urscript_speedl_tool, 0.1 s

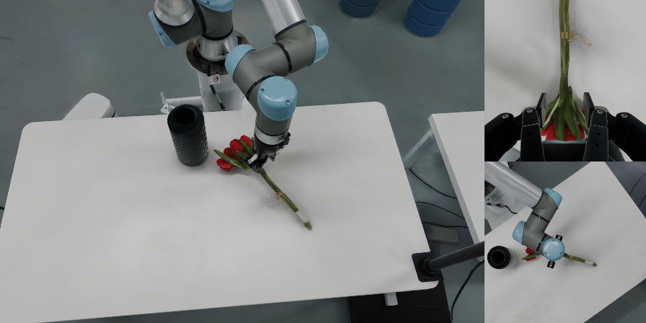R 73 843 409, 0 100 0, -74 0 -68, 46. Camera 976, 1 90 44, 100 -1 0

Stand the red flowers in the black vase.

speedl(in_tool([0.011, 0.005, 0.294, 0.00, 0.00, 0.00]), a=5)
rq_move(121)
